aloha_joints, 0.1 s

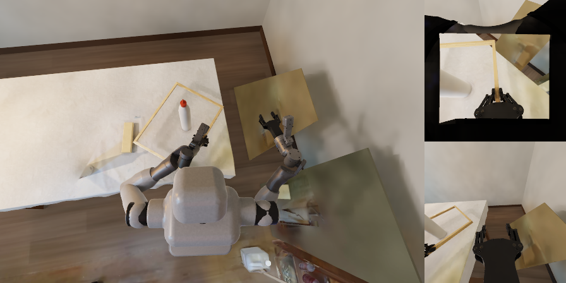R joints -1 8 37 -125 -3 52 55, 464 -324 212, 92 30 -24, 29 -96 -8, 59. L joints -24 24 51 -126 -82 55 66, 399 -15 77, 65 -37 -66, -49 -87 0, 12. Camera -3 9 1218, 31 -6 -95, -1 -100 6
[-0.421, 0.418, 0.885, -2.196, -1.428, 0.960, 1.155, 0.17, -0.022, 0.143, 0.641, -2.177, -0.049, 0.900, 0.968, 0.82]

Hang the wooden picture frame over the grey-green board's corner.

[-0.493, 0.403, 0.847, -2.212, -1.543, 0.974, 1.208, 0.00, -0.016, 0.146, 0.654, -2.176, -0.033, 0.931, 0.977, 0.80]
